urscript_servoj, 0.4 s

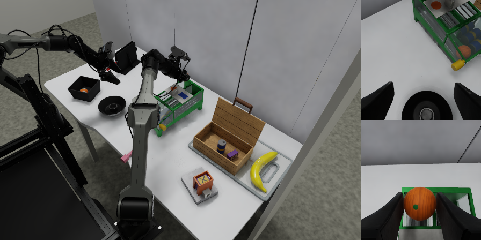R joints 43 147 -147 -41 64 52, 523 37 168, 76 -3 -65, -3 -100 2, 41. L joints -3 69 -43 -30 36 53, 293 212 191, 52 -38 -77, -59 -81 1, 79. Camera -122 -603 836, 48 49 -73, 72 -70 0
servoj([0.7518, 2.5601, -2.5598, -0.7080, 1.1210, 0.9021]) # right
rq_move(151) # right
servoj([-0.0548, 1.1977, -0.7544, -0.5179, 0.6352, 0.9226]) # left
rq_move(52) # left

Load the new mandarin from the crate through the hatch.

servoj([0.7521, 2.5259, -2.4151, -0.7493, 1.0291, 1.0013]) # right
rq_move(162) # right
rq_move(51) # left
